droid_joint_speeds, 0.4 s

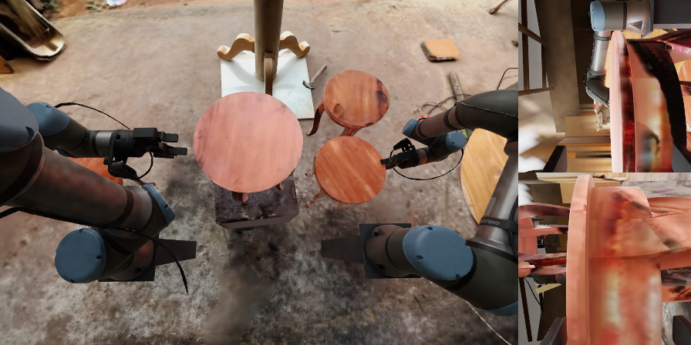R joints -120 -171 -80 -110 138 -90, 354 -524 408, -18 98 -1, 0 -1 -100, 87. L joints -48 -94 -139 -126 42 -90, 281 208 819, -4 -100 -2, 0 2 -100, 87. Camera 16 6 1428, 29 -1 -96, -1 -100 0

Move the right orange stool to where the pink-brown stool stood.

[0.02, 0.01, -0.05, 0.04, 0.02, 0.00, 0.00, 0.00, 0.00, 0.00, 0.00, 0.00, 0.00, 0.00]
